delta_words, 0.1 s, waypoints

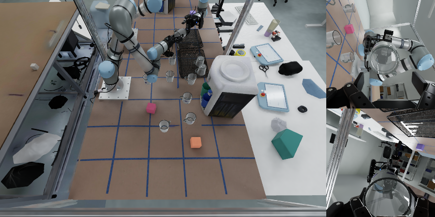R 114 695 1037, 67 3 74, -71 34 62, 73. L 144 694 1106, -64 0 -77, -10 -99 8, 87. Camera 1004, -2 88 48, 100 2 0

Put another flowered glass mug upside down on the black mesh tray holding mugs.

R left 15 up 2 away 12 ccw 2 tipright 3 close 40 L right 0 tipaway 0 open 1
